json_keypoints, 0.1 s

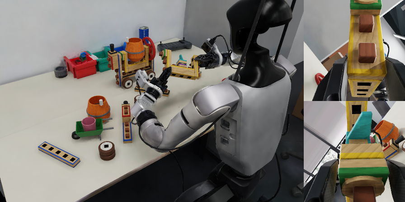R 320 -105 182, 27 96 8, 60 -10 -79, 44. L 328 25 176, 34 -86 38, -62 9 78, 31. Camera -325 574 625, 67 -49 -57, -59 -81 0
{"right": {"points": [287.0, -220.2, 172.4, 300.5, -101.8, 207.8, 339.0, -108.4, 156.6]}, "left": {"points": [287.0, 128.0, 130.9, 312.3, 27.1, 195.9, 344.0, 22.3, 156.0]}}

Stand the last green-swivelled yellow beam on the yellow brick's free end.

{"right": {"points": [287.0, -220.1, 172.6, 300.1, -101.7, 208.5, 339.3, -108.4, 156.5]}, "left": {"points": [286.9, 128.0, 131.0, 322.1, 25.7, 183.8, 334.4, 23.8, 168.2]}}
